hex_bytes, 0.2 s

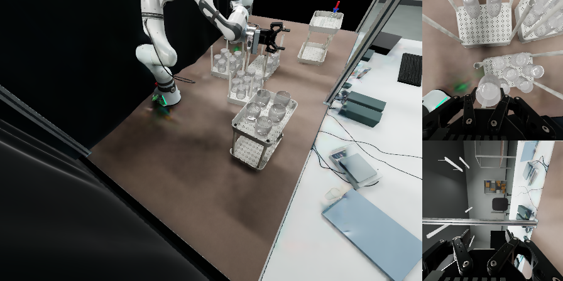R 379 462 965, 90 1 -44, -2 100 -2, 88. L 138 614 1473, 0 100 -1, -63 -1 -78, 61. Camera 861, -6 82 57, 100 7 0

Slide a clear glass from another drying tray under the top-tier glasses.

7CC7FD80381B81383C0148C583454E770802806C2E
